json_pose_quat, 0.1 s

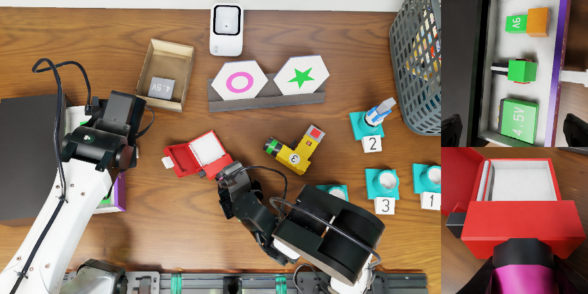R 254 6 14, 75 45 -49, 52 -86 1, 37. L 268 268 179, 32 43 -84, 17 -90 -39, 72. Camera 26 34 900, 33 -2 -94, 0 -100 2
{"right": {"position": [0.254, 0.006, 0.014], "rotation": [0.132, -0.830, -0.234, -0.490], "gripper": 0.037}, "left": {"position": [0.268, 0.268, 0.179], "rotation": [0.214, -0.959, -0.051, -0.179], "gripper": 0.072}}

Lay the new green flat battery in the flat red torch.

{"right": {"gripper": 0.000}, "left": {"position": [0.258, 0.270, 0.166], "rotation": [0.180, -0.970, 0.083, -0.137], "gripper": 0.073}}
